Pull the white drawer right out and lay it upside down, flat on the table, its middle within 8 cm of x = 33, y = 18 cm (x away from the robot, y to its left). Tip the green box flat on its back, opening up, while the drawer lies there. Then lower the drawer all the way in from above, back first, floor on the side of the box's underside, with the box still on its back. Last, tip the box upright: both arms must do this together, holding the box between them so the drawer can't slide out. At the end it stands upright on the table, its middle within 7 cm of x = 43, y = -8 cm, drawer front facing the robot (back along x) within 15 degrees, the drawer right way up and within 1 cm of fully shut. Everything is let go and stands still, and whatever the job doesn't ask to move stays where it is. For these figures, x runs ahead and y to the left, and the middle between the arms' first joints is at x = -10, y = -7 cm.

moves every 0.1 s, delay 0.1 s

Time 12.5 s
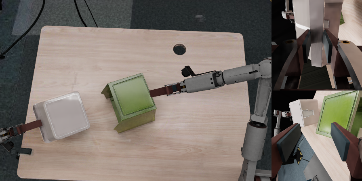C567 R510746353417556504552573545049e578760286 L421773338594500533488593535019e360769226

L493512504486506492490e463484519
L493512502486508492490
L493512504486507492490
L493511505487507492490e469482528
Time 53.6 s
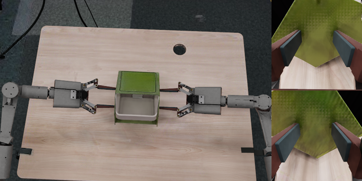C567 R515775360405528515505465594050e607770263 L480775360596529506495535406051e399772271

R499508503516499500500 L502508503515500499500
R499508503516500500500 L502509503516500499500
R499509504515500501500 L502510503516500500500e496503490
R498511503514499501500 L502511503514500500500e495503491
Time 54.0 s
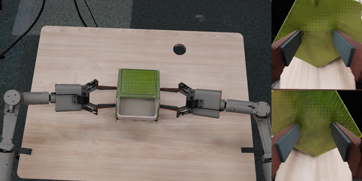C567 R516779362406524522504442581050e606772259 L480779363596525513496558419051e399774266

R498512503513500500500 L501513502513500500500
R499510502509500500500 L501510502509500499500
R498508499503500500500 L502508500
R498507499 L502508499
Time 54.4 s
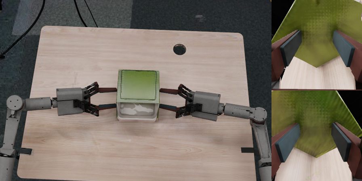C567 R516783364406521526503429570050e604773257 L480784364596521517497571430051e398775263

R498504499 L501504499
R498501499
R503500499 L497500499
R509500499 L492500500
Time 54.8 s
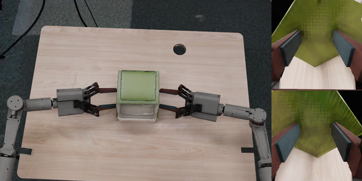C567 R516784364406520526504429570050e604773256 L480785364596521517498571430051e398775263

R516489499 L484487500
R522476500 L477475500
R524472501 L476472502
R524472501 L476472501
